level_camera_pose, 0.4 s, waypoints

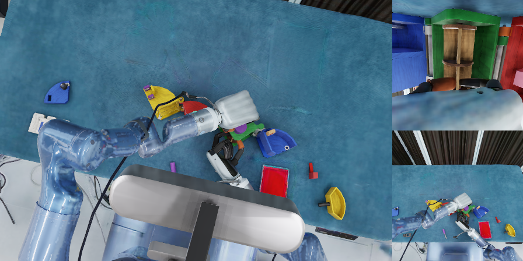R 113 1008 179, 50 1 87, -87 5 50, 3, tips 5 105 99, -7 112 129, -13 79 74, -29 85 66, -47 88 59. L 117 950 193, 12 96 -26, 92 -2 38, 30, tips -2 101 114, 15 130 135, 23 76 92, 36 81 76, 55 87 71. Camera 1103, 0 98 18, 100 0 0
R528752295550501587413505550003t500500500i500500500m500500500r500500500l500500500 L529738298512596474592498538030t500500500i500500500m500500500r500500500l500500500

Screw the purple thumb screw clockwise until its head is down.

R528752295549501587413505549000t500500501 L530738298504596473599499512000
